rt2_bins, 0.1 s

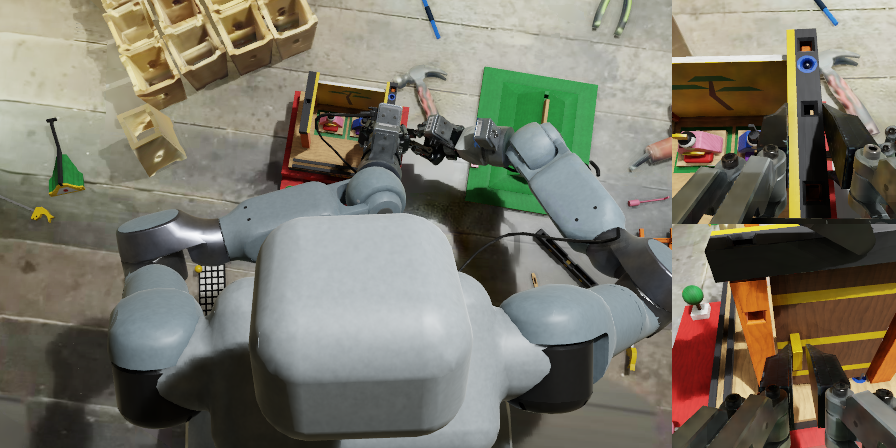R 425 -108 145, 26 84 -49, 96 -29 0, 11. L 450 -97 214, 70 -15 -70, -19 -98 1, 21. Camera 13 18 1544, 17 -1 -99, -3 -100 0

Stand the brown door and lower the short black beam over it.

0 128 128 128 128 128 128 216 128 128 128 128 128 128 170
